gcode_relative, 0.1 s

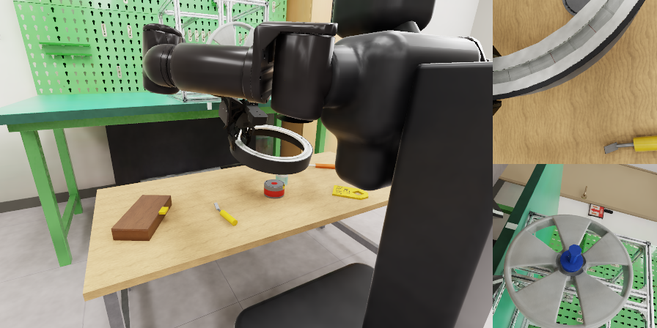R 479 -123 88, 81 57 14, 52 -81 25, 50. L 465 125 -121, 24 4 -97, 4 100 5, 33. Camera -348 493 120, 85 -42 -33, -44 -90 0

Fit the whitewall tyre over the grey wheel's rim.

T1 G91 G1 X0.0 Y0.0 Z0.0 A0.0 B0.0 C0.0 S49.5
T2 G91 G1 X7.4 Y0.4 Z19.7 A0.8 B-4.8 C-0.8 S15.7
